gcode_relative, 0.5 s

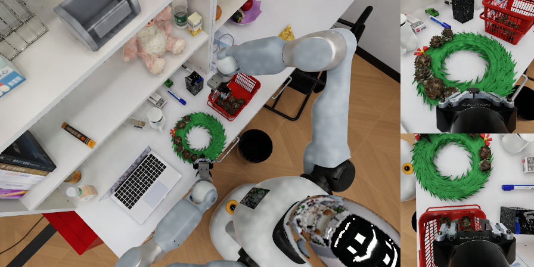R 489 -286 161, 3 8 -100, 100 3 3, 46. L 365 -54 38, 47 -48 -74, -71 -71 1, 0. Camera 223 118 1227, 18 -20 -96, -73 -68 0

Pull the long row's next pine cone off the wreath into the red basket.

T1 G91 G1 X42.7 Y116.6 Z-23.2 A0.5 B-1.5 C-1.6 S45.4
